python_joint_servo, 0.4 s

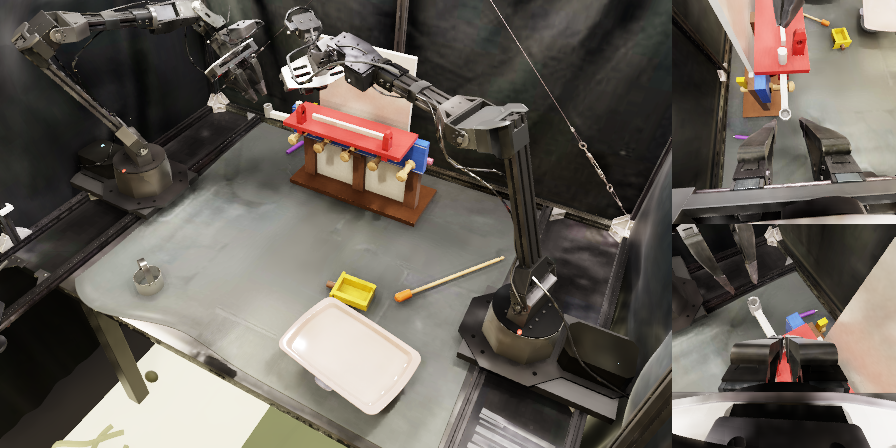R joints -16 22 -28 -13 52 18, 198 117 290, 36 62 -70, 87 -50 0, 0. L joints 67 -29 36 -43 68 78, 200 245 244, 1 -70 -72, -100 -1 0, 29. Camera -682 -461 855, 64 36 -68, 49 -87 0
right.servo_j([-0.281, 0.387, -0.496, -0.223, 0.907, 0.320])
right.gripper.move(0.000)
left.servo_j([1.177, -0.503, 0.621, -0.755, 1.187, 1.368])
left.gripper.move(0.029)

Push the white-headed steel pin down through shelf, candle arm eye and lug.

right.servo_j([-0.281, 0.429, -0.544, -0.220, 0.918, 0.317])
left.gripper.move(0.030)
